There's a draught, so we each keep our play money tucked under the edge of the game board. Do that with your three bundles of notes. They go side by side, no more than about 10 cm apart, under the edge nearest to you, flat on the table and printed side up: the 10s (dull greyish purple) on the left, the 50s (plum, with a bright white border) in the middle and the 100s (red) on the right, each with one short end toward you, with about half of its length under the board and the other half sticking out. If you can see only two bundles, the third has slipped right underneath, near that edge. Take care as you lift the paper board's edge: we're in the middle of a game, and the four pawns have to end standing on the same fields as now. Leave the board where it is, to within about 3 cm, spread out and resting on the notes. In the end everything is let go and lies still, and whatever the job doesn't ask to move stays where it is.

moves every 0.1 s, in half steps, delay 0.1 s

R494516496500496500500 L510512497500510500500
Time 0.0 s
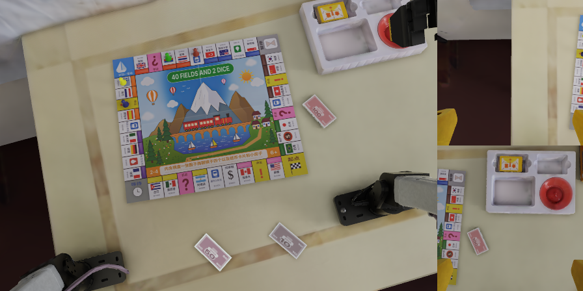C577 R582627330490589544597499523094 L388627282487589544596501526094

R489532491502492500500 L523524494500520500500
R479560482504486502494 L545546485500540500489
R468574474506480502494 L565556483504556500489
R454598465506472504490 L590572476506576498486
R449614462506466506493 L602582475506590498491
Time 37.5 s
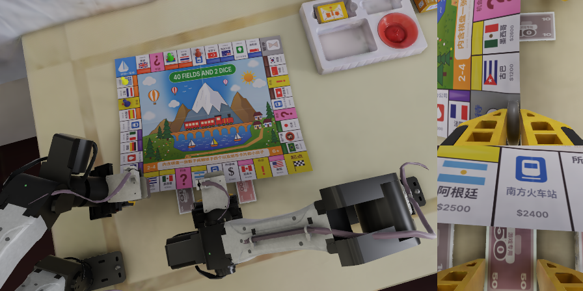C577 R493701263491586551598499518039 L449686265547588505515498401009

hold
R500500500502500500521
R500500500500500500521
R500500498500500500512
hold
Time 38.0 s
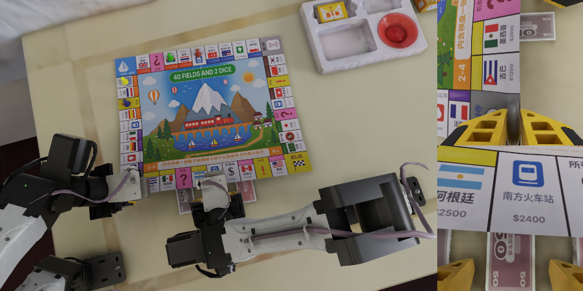C577 R493701263491585552598499518059 L449686265547588505515498401009

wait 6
R496488496 L500516496
R494476494 L503530492
R493464483 L501548484
R488452473 L501556480
R491434451497502508500 L501550480
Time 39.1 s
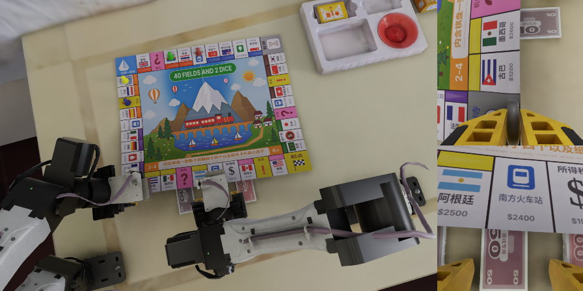C577 R495699263495585553598494518059 L449692264548588507515500401009

R495416435497504510500 L501542482
R489408431495506516500 L499536486
R485408435495510520500 L499534488
R487420451493510520500 L499534490
R487434461493510518500 L499532490
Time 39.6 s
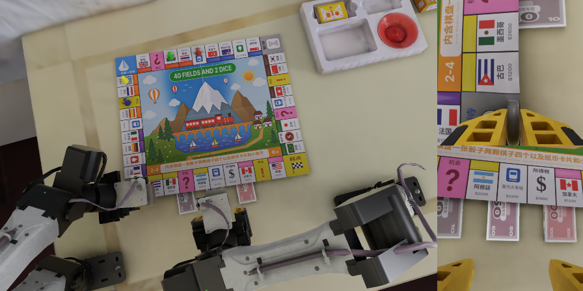C577 R496687252496584555598493518059 L450699263548588507515500401009

R490452475493508514500 L499522490
R489464481493506514500 L499514490
R493474485493504512500 L501508492
R495476488493504510500 L500506494
R495476488493502510500 L498506494
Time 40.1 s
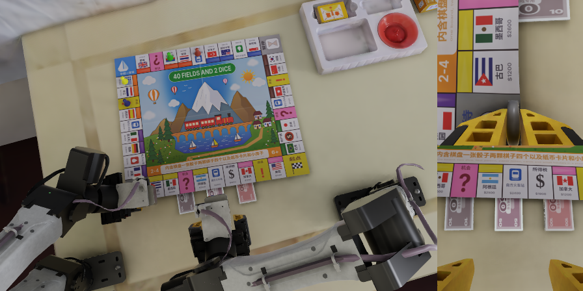C577 R495684250495584555599495516059 L450701262548588506515499401009

R495476488493502510500 L498506494
R495476490493502508500 L498506494
R495478492493502508500 L500504496
R496486496496502504500
R500494498
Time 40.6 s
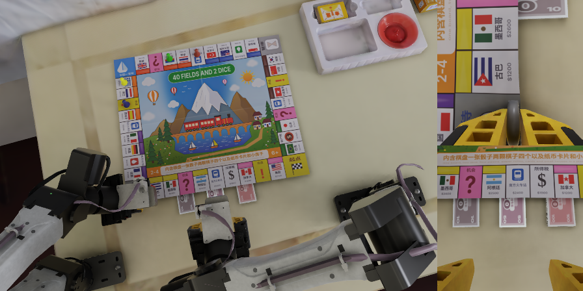C577 R494681249493585552599499515059 L450702262547588505515498401009

hold
hold
hold
L500500500500500500515
L500500500502500500515
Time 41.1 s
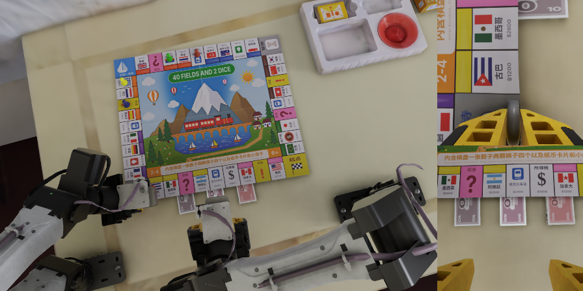C577 R494681248493585552599499514059 L450702262547588505516498401014

L500500500500500500517
L500498502500500500509
L500484502500500498508
L500470502
L497442508504500498507
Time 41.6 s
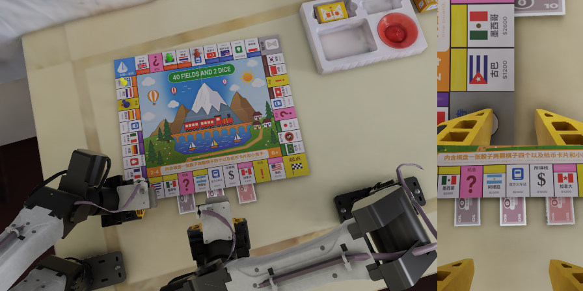C577 R494681248493585552599499514059 L449702259546589502516494401035

L499416520510500497505
L500408530514500495506
L496414530514500495500
L494432526512500495500
L494444524512502495500
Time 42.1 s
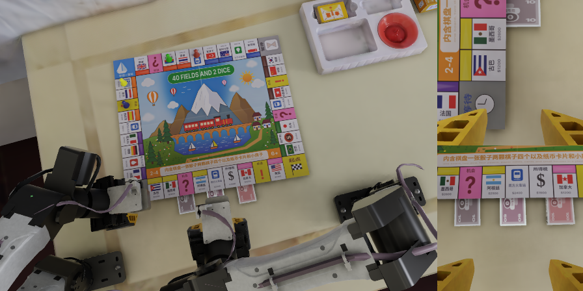C577 R494681248493585552599499514059 L447689258545589502517493402043

L498458522512502495500
L503468520510504495500
L503474518510502495500
L503476516508502495500
L503476516508502495500
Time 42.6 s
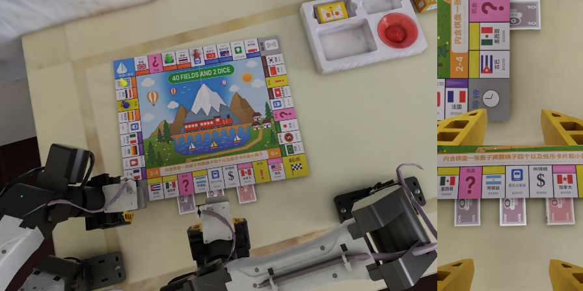C577 R494681248493585552599499514059 L447687259545589503516495401043

L503476516508502495500
L505480514508502497500
L503488508
L502494502
hold
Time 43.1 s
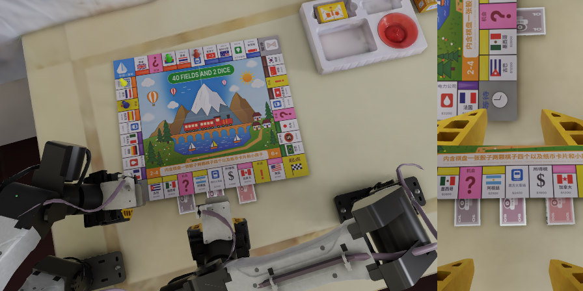C577 R494681248493585552599499514059 L447684261547588506515498401043

hold
hold
hold
hold
hold
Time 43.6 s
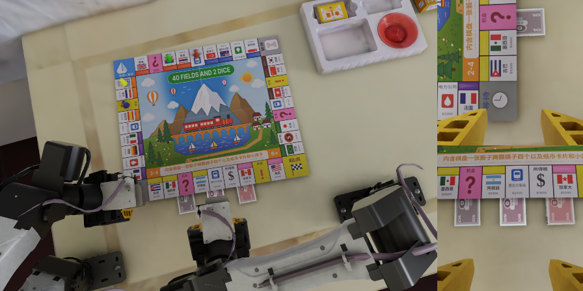C577 R494680248493585552599499514059 L447684261547588506515498401043

hold
hold
hold
hold
hold
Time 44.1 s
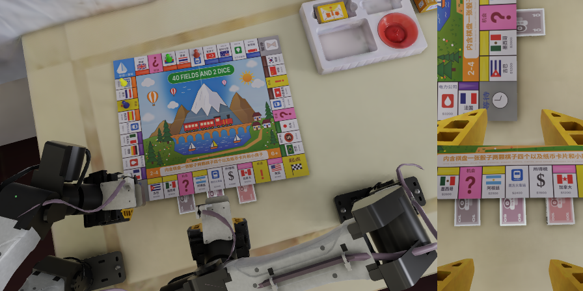C577 R494680248493585552599499514059 L447684261547588506515498401043

hold
hold
hold
hold
hold
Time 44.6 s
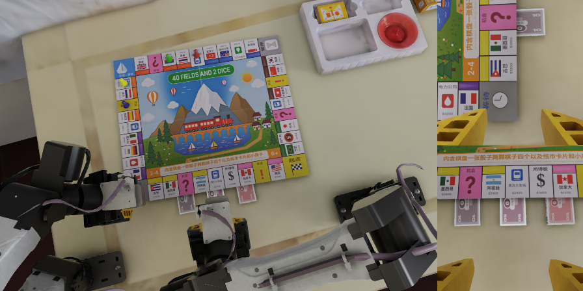C577 R494680248493585552599499514059 L447684261547588506515498401043

done
